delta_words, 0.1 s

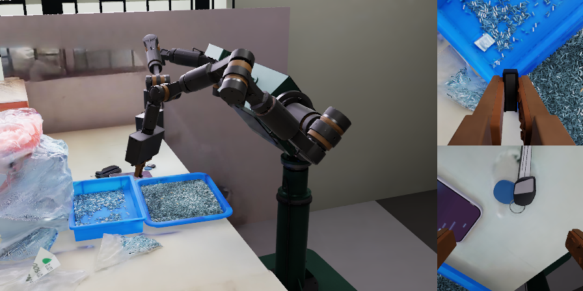R -286 736 2004, -1 100 0, 49 0 87, 72. L -259 642 1505, -26 96 9, 43 3 90, 7. Base. Head 0 62. Camera 840, 0 34 94, 100 0 0

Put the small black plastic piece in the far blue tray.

R right 0 L left 51 down 62 away 5 tipaway 2 ccw 10 tipleft 1 close 7 B500500500
